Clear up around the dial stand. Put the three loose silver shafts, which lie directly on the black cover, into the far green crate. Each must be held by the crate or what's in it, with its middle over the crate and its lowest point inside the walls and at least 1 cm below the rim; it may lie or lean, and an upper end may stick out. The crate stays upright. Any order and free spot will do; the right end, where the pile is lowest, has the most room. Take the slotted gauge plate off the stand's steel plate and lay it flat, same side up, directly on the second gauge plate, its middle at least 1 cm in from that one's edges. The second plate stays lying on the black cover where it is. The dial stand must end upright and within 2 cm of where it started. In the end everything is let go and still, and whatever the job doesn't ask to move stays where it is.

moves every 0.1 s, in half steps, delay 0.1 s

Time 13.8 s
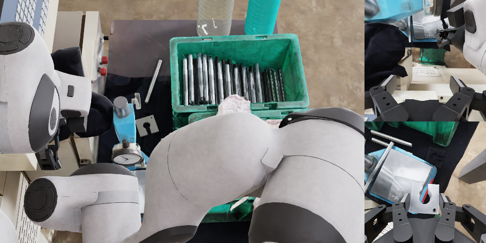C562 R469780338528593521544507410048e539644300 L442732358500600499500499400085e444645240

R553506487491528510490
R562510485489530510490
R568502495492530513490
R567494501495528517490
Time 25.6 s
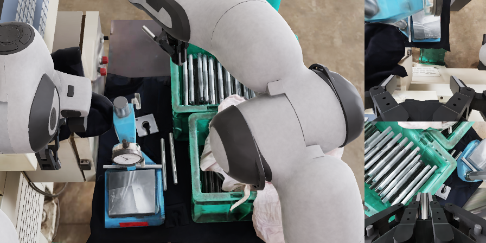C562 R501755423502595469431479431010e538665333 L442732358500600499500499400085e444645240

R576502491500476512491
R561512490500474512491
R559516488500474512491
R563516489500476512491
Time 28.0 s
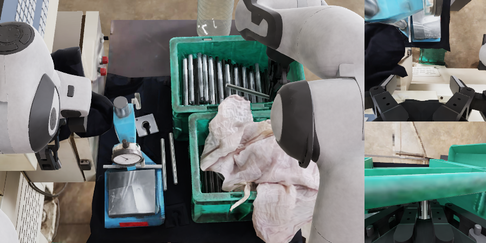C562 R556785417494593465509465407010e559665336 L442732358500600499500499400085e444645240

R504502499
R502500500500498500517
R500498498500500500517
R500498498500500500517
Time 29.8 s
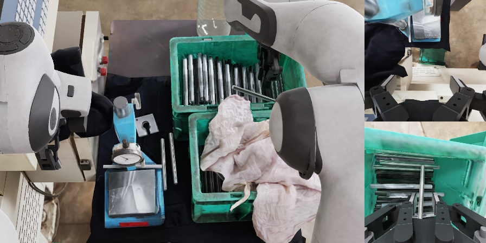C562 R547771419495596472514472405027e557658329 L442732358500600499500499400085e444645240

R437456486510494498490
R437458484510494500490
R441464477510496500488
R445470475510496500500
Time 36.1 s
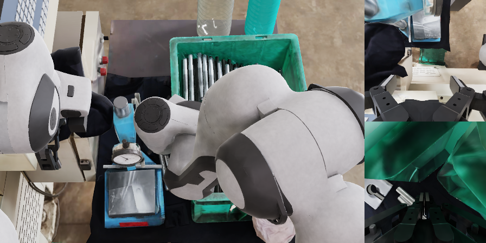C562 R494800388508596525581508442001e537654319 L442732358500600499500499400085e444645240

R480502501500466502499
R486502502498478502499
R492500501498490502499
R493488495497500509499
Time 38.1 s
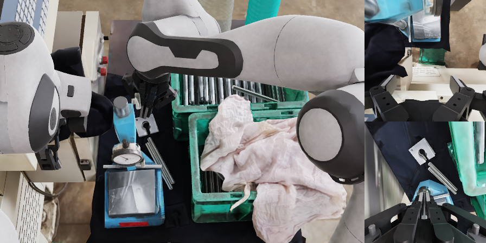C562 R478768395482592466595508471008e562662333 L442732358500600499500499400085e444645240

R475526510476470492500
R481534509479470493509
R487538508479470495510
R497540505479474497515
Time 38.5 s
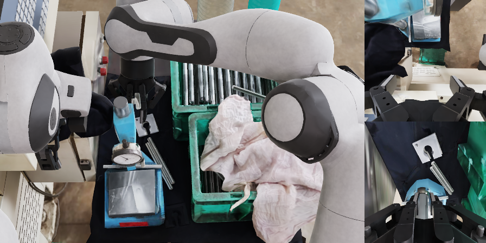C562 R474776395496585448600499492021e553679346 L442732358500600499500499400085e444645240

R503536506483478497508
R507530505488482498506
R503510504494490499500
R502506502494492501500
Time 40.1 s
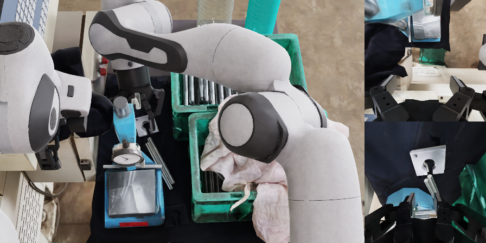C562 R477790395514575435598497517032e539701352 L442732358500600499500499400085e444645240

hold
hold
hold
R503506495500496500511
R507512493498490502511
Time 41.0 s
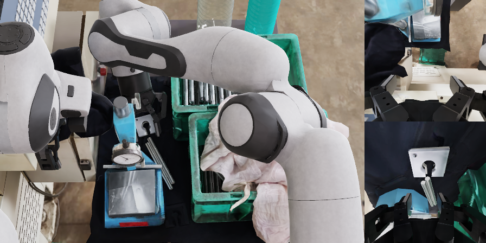C562 R479793393519574435596500528043e539701352 L442732358500600499500499400085e444645240

R509518492500492502500
R509516494500492502500
R509516494500494502500
R505512495500494500500
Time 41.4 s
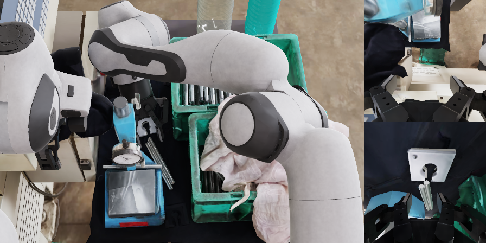C562 R481797391522574436594501534043e540701352 L442732358500600499500499400085e444645240

R504510497
R504510497
R504510497500496502500
R504508497500496502460
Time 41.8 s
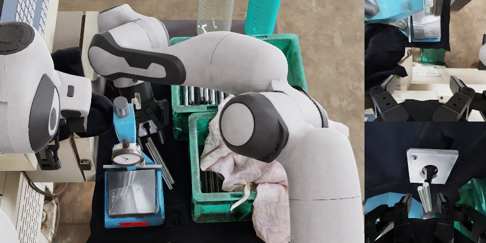C562 R482798390524574437593502537043e540701352 L442732358500600499500499400085e444645240

R502504500502500500460
R500502502502500500460
R500502500502500500469
R502502498500500500479
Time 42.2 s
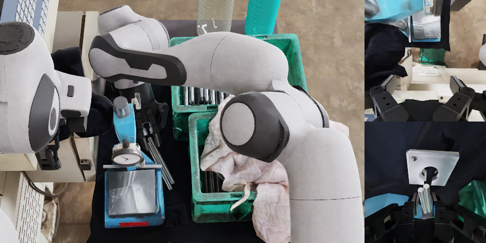C562 R482799390524574437593502538020e540701353 L442732358500600499500499400085e444645240

R500502498500500500482
R500502500500500500482
R500502500500500500482
hold
R500494502
R503486504502498500490
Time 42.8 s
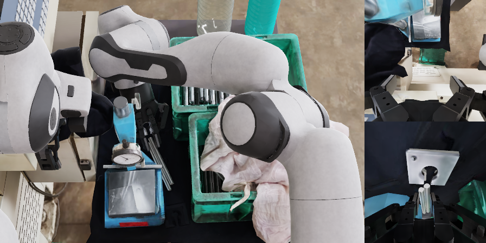C562 R482799390524574437593502538019e540701352 L442732358500600499500499400085e444645240

R502476514504498501490
R501466520504498501490
R505456528504496501490
R505452532506494501490
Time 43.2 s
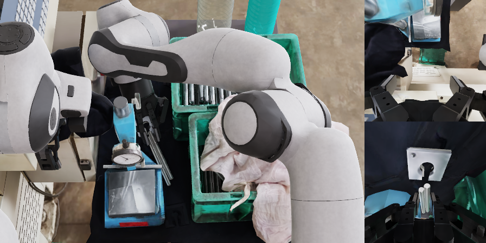C562 R482795393524576440592502539018e540698352 L442732358500600499500499400085e444645240

R499446531506496501490
R498442527506496501490
R496432523507494503490
R494422523511494506490
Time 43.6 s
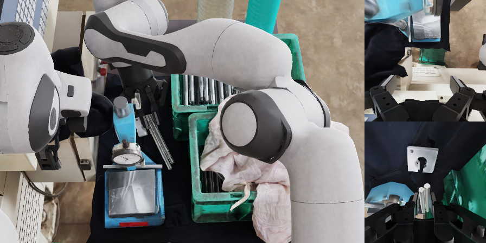C562 R482784399525580445591501542018e540694350 L442732358500600499500499400085e444645240

R493402517516492510490
R494392513518490511490
R503388506518486513490
R507390505518482513490
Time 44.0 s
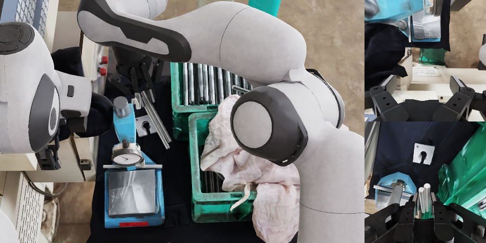C562 R480764403522587457588502548018e543681345 L442732358500600499500499400085e444645240

R531404513516476511490
R546414523516472511490
R556442531512472508490e529450465
R556462529507474505490
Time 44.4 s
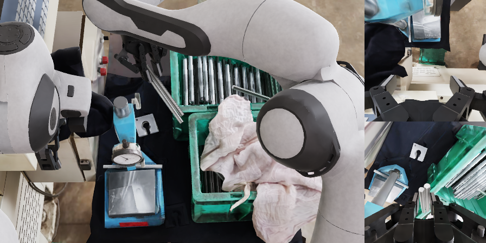C562 R486745408521594472577502564018e550667337 L442732358500600499500499400085e444645240

R529484515502484502490
R532488521502484502490
R547486529504476501490
R561486538505474503490
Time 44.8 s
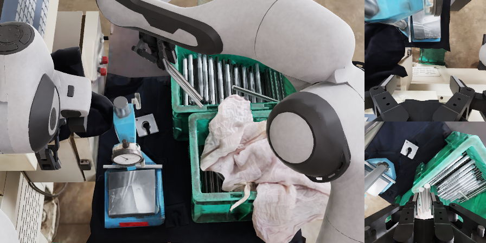C562 R495741413523595478566501575018e553663334 L442732358500600499500499400085e444645240

R559492535501476504490
R552506532500476500490
R550512534500474500490
R550524530500476502490
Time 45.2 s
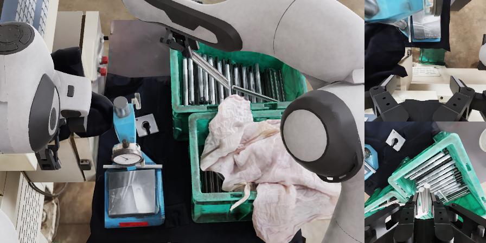C562 R507742420525596484551501586018e558662333 L442732358500600499500499400085e444645240

R553530526498478502490
R550536520498478502490
R543538517498480502490
R543542513500482502490
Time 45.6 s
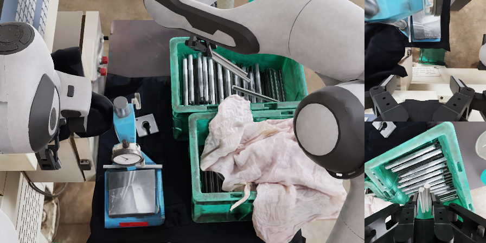C562 R517749425525596487536503593018e563663334 L442732358500600499500499400085e444645240

R544544511500482502490
R542546509502482502490
R540544509504482501490e515496493
R539546506504484501490e513492492
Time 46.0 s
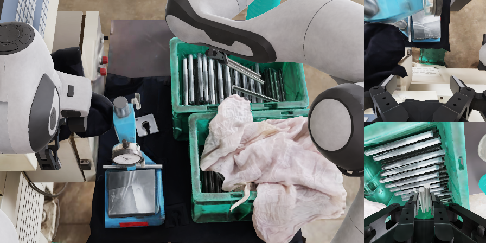C562 R526760427525596491523503597018e569663334 L442732358500600499500499400085e444645240

R539544504506486501490
R525524502504490499490
R520520501504492499490
R518518501504492499490
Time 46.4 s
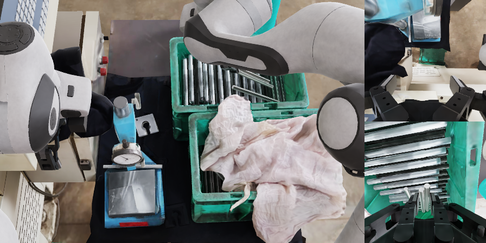C562 R532769428525597496514500599018e572663333 L442732358500600499500499400085e444645240

R523524502504494501490
R523520502504496501490
R513510504504496501490
R509508503504496499490
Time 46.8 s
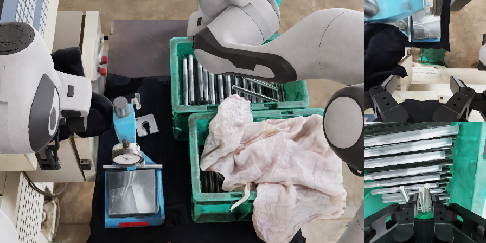C562 R536774428524597500510498600018e574663332 L442732358500600499500499400085e444645240

R510508500502496500490
R512506502
R517508503502496500490
R519510503
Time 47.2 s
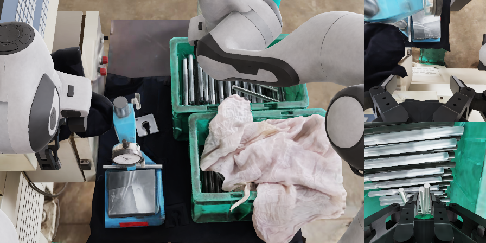C562 R536776428523597502507496600018e575663332 L442732358500600499500499400085e444645240

R518508501502498498518
R505500503502500500519
R501496504500500500519
R502496502500500500511
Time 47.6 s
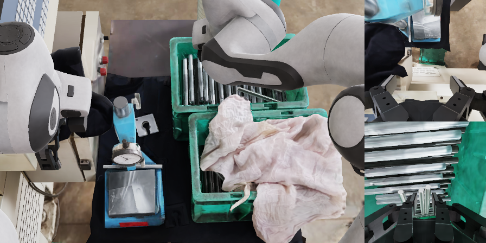C562 R538777428523597503506495600030e576663332 L442732358500600499500499400085e444645240

R504496501
R502496502
hold
hold
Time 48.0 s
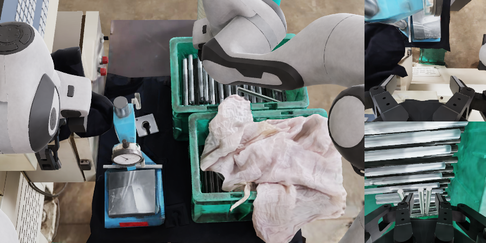C562 R538777428523597504506495600037e576663331 L442732358500600499500499400085e444645240

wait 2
R500478500
R500456500
R500420500
R500404498
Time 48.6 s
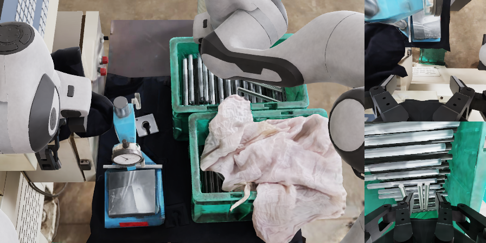C562 R538770428523597504506495600037e575660329 L442732358500600499500499400085e444645240

R502400498500500500540
R502406498500500500540
R500432498498500500540
R500450498498500500536
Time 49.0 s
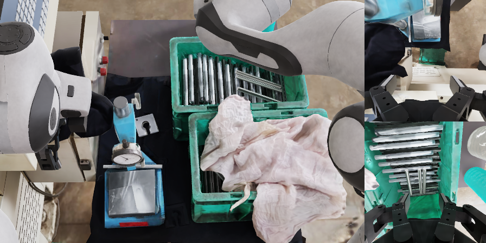C562 R539750428523597504506494600053e572654322 L442732358500600499500499400085e444645240

R500480500498500500528
R502496500500500500519
R500504500500500500510e494498499
hold
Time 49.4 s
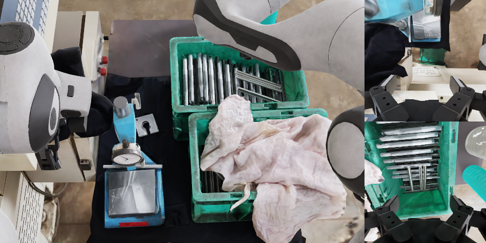C562 R539745428523597503506496600084e571652320 L442732358500600499500499400085e444645240

hold
hold
hold
hold
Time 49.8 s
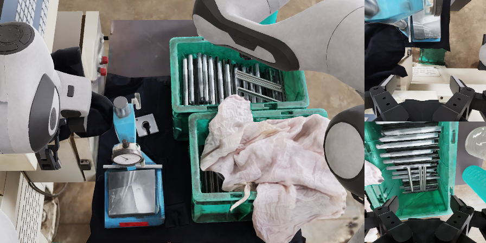C562 R538746428523597503506495600085e571652320 L442732358500600499500499400085e444645240

hold
hold
hold
hold
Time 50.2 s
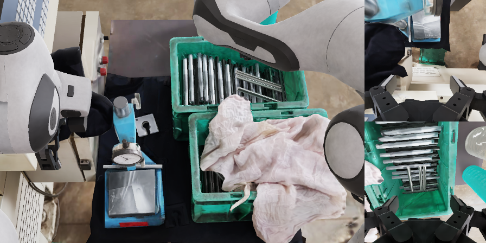C562 R538746428523597503506495600085e571652320 L442732358500600499500499400085e444645240

hold
hold
hold
hold
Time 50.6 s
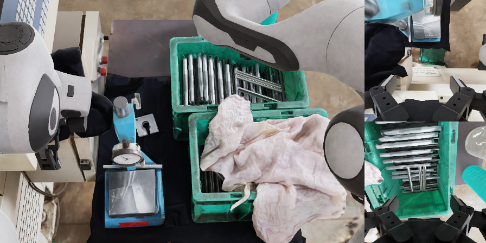C562 R538746428523597503506495600085e571652320 L442732358500600499500499400085e444645240

hold
hold
hold
hold
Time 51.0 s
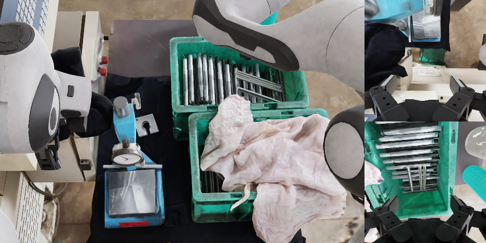C562 R538746428523597503506495600085e571652320 L442732358500600499500499400085e444645240

done
